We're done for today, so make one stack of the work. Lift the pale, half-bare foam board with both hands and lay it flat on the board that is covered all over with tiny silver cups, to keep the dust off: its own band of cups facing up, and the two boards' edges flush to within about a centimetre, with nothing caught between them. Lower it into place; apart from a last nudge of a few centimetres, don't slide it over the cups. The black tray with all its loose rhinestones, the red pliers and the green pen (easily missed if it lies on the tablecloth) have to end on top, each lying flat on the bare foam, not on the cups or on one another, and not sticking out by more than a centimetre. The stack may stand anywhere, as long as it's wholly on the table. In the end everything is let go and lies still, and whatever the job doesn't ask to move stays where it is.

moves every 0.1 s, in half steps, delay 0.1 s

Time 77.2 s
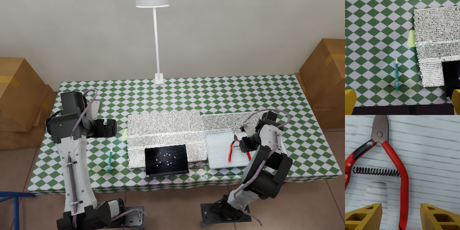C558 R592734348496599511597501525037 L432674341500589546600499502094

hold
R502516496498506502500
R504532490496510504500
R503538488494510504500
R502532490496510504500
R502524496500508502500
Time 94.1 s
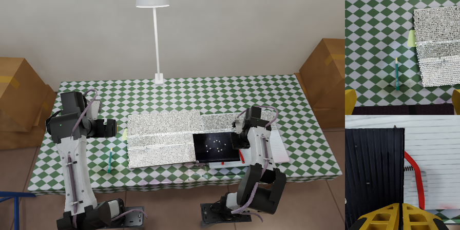C558 R577722346500599514600499508002 L432674341500589546600499502094

R574510511496494504499
R575512513496494502499
R575514513496492504499
R574514511496492504499
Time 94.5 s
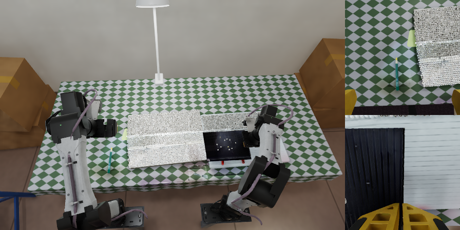C558 R590721348501599515600498507002 L432674341500589546600499502094

R574516511496492504499
R573518513498492504499
R573520513498492504499
R574522511496492506499
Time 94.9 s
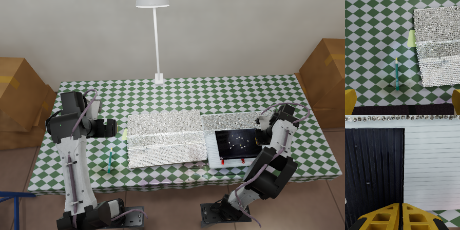C558 R605721350502599515600497507002 L432674341500589546600499502094

R574524511496492506499
R573526513496494506499
R571530513496494506499
R571534513498494506499
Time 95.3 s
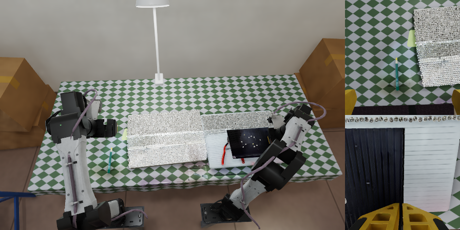C558 R620722352502599515600496508002 L432674341500589546600499502094

R571536513498494506499
R570546511496496506499
R566554511496496508499
R556558511496496508499
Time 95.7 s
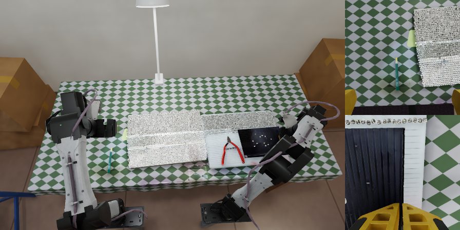C558 R634724354503599515600495508002 L432674341500589546600499502094

R530548505496496508499
R516550505498496508499
R510552506498496506499
R512558507498498508499
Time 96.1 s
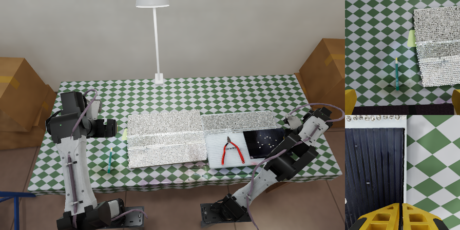C558 R640729355503599514600496509002 L432674341500589546600499502094

R510554504498498508499
R500550500498500508499
R492542500498500508499
R486544497496500510499
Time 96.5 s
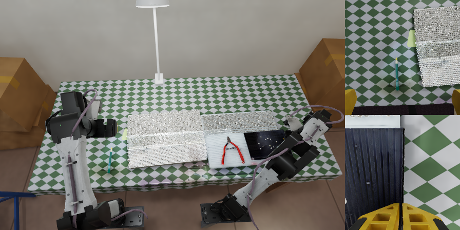C558 R643733355503599514599496509002 L432674341500589546600499502094

R480550493493500512499
R478556491493500514499
R476556489493500514499
R476556491493500514499
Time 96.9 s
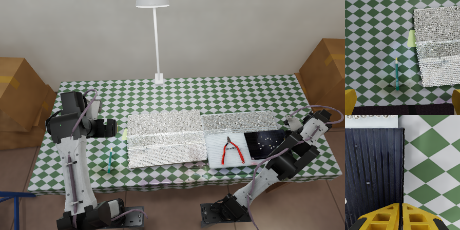C558 R643734355503599515599496509002 L432674341500589546600499502094

R480556491493500512499
R482552491493500512499
R480550491493500512499
R480548491493500512499
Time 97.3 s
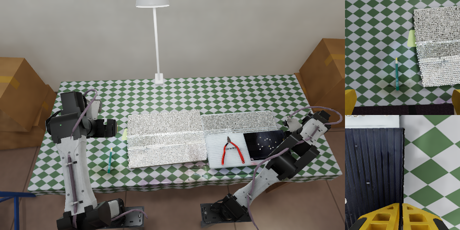C558 R643735355502599515599496509002 L432674341500589546600499502094

R480548491493500512499
R480546491493500512499
R480546491493500512499
R482538493494500510499
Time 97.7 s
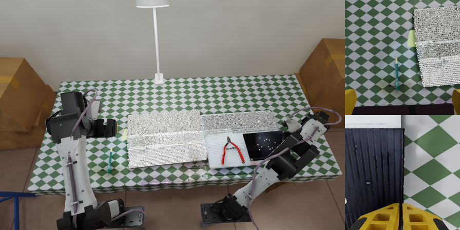C558 R642737355501599514600498509002 L432674341500589546600499502094

R490522498496500506499
R496506502
R496506500
R496506500
R496506500
R496506500
R496506500
R498506500
R498506498
R498506498
R498506498
R498506498
R500504498
R500504498
R500504498
R500504498
R504486506504500498515 L518508497498500498500
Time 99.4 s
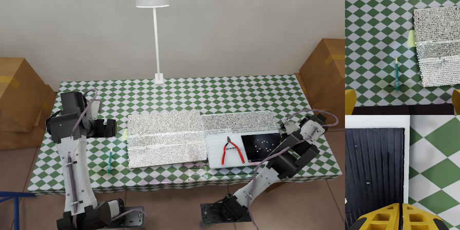C558 R641740354498599512600501509002 L432674341500589546600499502094

R509468512508500494515 L538516492494500498500
R509462512508500492511 L561526489492498496500
R511458513508500492500 L571530485492496494500
R513454513508500490500 L563524485494492494500
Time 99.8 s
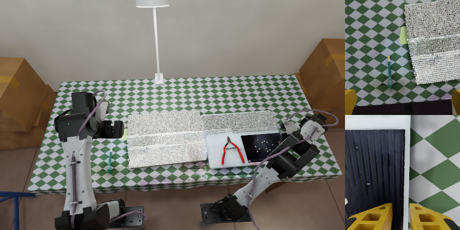C558 R641740354498599513600501509016 L440677340503591542600498498094

R517440515511500488500 L561524487494490494500
R519426517513500487500 L565526487494488494500
R523412519515500485500 L569530487492488494500
R521404517515500483500 L569532489492486494500
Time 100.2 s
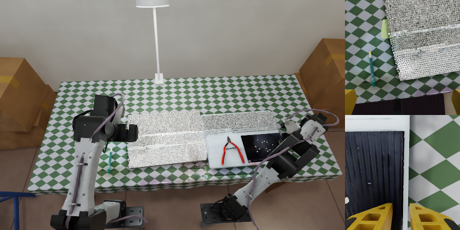C558 R641739355498599513600501509016 L453681338507592538600494496094

R517398517515500483500 L568534491490486494500
R515394515515500483500 L568538491488486493500
R517398515517500481500 L544532496490486496500
R518406511517500485500 L546534496490488496500
